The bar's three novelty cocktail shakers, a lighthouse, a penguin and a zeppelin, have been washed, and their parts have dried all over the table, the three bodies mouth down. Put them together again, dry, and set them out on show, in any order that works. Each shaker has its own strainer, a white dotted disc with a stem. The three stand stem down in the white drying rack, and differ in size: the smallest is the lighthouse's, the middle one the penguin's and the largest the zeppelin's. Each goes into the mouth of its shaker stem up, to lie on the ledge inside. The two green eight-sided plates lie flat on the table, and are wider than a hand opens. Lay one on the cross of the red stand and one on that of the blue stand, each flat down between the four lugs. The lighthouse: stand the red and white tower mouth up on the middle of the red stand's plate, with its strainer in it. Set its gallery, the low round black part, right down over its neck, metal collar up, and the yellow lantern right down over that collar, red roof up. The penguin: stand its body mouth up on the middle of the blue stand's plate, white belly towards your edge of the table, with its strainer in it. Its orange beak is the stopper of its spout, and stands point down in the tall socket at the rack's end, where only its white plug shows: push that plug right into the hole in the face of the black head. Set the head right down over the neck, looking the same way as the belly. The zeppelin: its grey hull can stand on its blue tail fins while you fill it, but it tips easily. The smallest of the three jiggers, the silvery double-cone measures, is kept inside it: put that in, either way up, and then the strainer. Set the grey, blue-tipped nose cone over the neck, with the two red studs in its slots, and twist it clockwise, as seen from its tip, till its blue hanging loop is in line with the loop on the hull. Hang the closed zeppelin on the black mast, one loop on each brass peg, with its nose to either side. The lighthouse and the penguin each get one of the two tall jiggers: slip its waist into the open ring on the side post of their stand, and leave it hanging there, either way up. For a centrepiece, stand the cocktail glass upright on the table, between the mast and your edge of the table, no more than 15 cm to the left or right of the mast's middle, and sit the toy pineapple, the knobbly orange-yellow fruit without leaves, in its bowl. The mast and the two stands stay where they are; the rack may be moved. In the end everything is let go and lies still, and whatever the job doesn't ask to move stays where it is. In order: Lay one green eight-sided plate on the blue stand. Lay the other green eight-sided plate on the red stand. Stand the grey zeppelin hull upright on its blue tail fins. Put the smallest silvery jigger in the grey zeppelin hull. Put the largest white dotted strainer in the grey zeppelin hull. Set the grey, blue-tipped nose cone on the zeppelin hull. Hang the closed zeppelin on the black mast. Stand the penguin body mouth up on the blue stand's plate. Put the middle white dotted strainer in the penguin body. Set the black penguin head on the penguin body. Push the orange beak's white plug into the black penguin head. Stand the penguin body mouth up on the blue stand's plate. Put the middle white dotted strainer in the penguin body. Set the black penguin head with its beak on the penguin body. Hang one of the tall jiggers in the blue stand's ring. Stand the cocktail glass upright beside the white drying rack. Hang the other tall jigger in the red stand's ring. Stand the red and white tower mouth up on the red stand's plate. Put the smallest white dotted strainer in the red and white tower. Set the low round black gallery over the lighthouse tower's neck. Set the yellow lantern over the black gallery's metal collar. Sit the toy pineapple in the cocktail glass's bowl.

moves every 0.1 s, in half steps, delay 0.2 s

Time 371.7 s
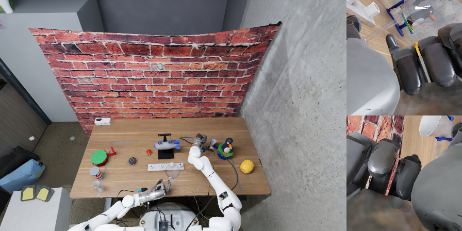C549 R565794437593527526526503403060e574759315 L478813371519509598593466485043e379758277

L431490529468444455500
L425492526471444453505
L423486525473444452500
L416486520474446450500
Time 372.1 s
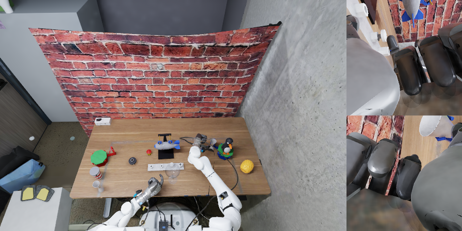C549 R565794437593527526526503403060e574759315 L464813378488528595578443526047e380760270

L413482517476446448500
L405482513478446449505
L404480509480446447505
L397476505485448446506
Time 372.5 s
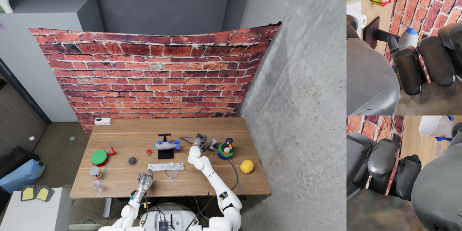C549 R565794437593527526526503403060e574759315 L443810382466557575529430566052e383762262

L394474501487448444505
L391472496488450447505
L391470492490452449500
L391468486494456452505
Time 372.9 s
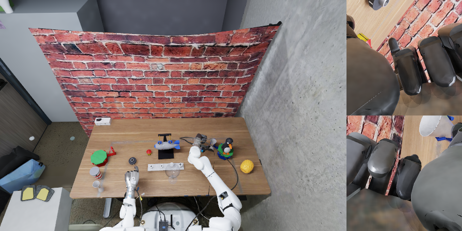C549 R565794437593527526526503403060e574759315 L421807382469578554476438575058e384762256

L391464482497458454500e512496451
L389462475500460459500e518498442
L386464471500460461500
L387464465501462464500
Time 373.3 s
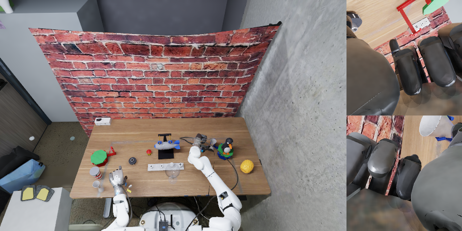C549 R565794437593527526526503403060e574759315 L399802379482589543437456564063e385760248

L390464459503466466500
L393476445501468467500
L394486438498470469500e535496440
L408510428494472470500e538496442
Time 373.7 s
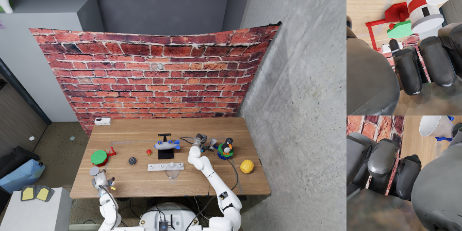C549 R565794437593527526526503403060e574759315 L378798370496592539414476546063e389759237

L420530420491474472500
L448534434492480478500
L464528448493486484500
L483518472496494491500
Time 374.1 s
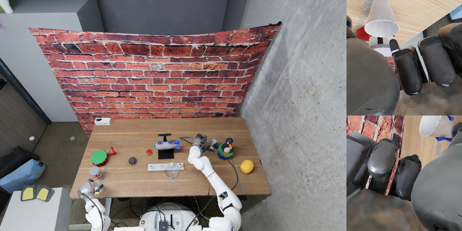C549 R565794437593527526526503403060e574759315 L364803356508593535405496531063e395758228

L490506488
hold
hold
hold
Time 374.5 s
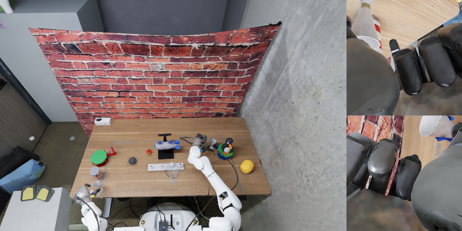C549 R565794437593527526526503403060e574759315 L362805353511594533404501529063e396758227

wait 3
L505500515
L510502531500498500500
L513500537
L512500531
L506500522
L503500515
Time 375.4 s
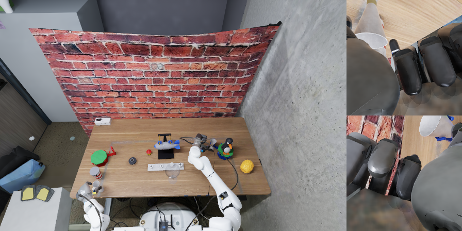C549 R565794437593527526526503403060e574759315 L363805358511594533404501528063e395760231

L502498509500500500460
L501498504500500500460e507508506
L500498502500500500463e507506504
L500500502500500500463
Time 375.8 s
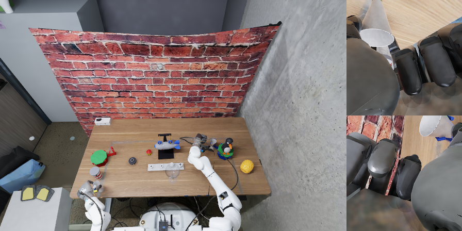C549 R565794437593527526526503403060e574759315 L364805359511594533404501528041e394761233

L498498502500500502463
hold
L500492502
L500486502
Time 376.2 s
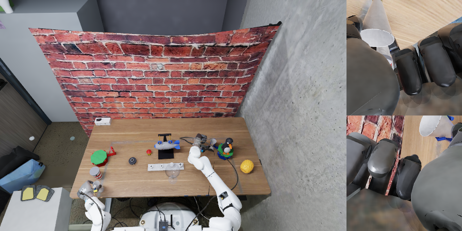C549 R565794437593527526526503403060e574759315 L364805359511594533404501528041e394761233

L502474502
L500464502
L500474502e502502500
L500490500e508506500
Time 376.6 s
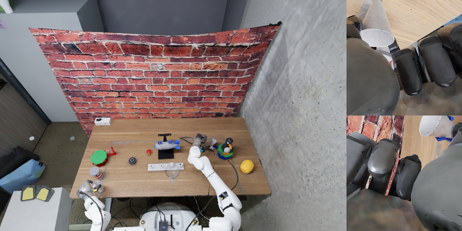C549 R565794437593527526526503403060e574759315 L364801360511594533404501528041e393761234

hold
hold
hold
L512492519502506500490
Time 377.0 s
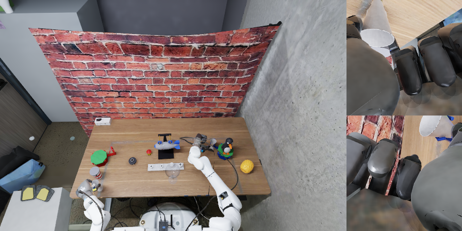C549 R565794437593527526526503403060e574759315 L364800360510594533404501528041e393761235

L525484538502514500490
L539474569502522502490
L545468591503528507490
L539476608501524504490
L529490610496518499490
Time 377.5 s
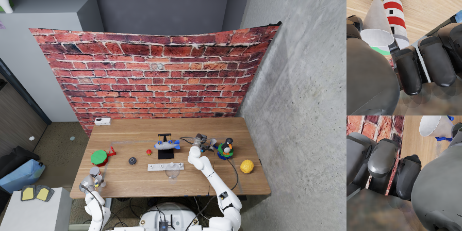C549 R565794437593527526526503403060e574759315 L370797369513594532408500538041e389761241

L519490616495512495490
L514486619497508495490
L514484619501508496490
L514484619500508498490
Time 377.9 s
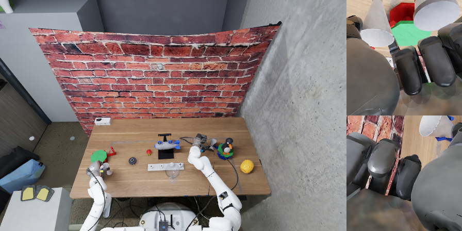C549 R565794437593527526526503403060e574759315 L376795394519594528413503550041e383761263

L509486594500506500490
L506486573502506500490
L503494537
L500498512
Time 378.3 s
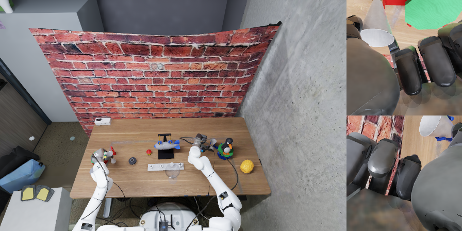C549 R565794437593527526526503403060e574759315 L379792413522594527416504554041e383761280

hold
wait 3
L496500507500500502490
L495500513
L494498521
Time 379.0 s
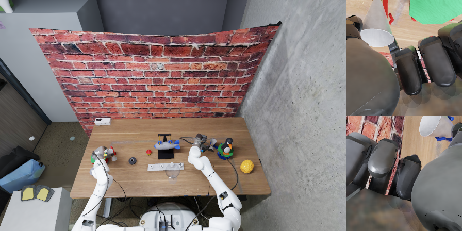C549 R565794437593527526526503403060e574759315 L379792415521594527416503555041e383760284

L492498527
L492498531
L492498529
L494506521
